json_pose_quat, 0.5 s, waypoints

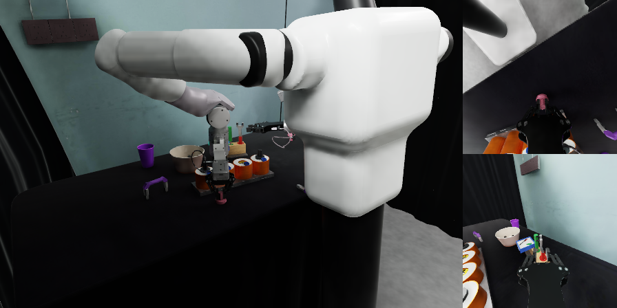R 603 -154 121, 68 72 -14, 73 -68 1, 26. L 328 135 27, 1 -1 -100, 41 91 0, 15. Camera -438 532 525, 80 -46 -39, -50 -87 -1
{"right": {"position": [0.603, -0.154, 0.121], "rotation": [0.258, -0.691, -0.303, -0.603], "gripper": 0.026}, "left": {"position": [0.328, 0.135, 0.027], "rotation": [0.004, 0.209, 0.978, -0.003], "gripper": 0.015}}

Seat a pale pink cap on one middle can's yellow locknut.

{"right": {"gripper": 0.027}, "left": {"position": [0.337, 0.128, 0.086], "rotation": [0.005, 0.193, 0.981, -0.002], "gripper": 0.000}}
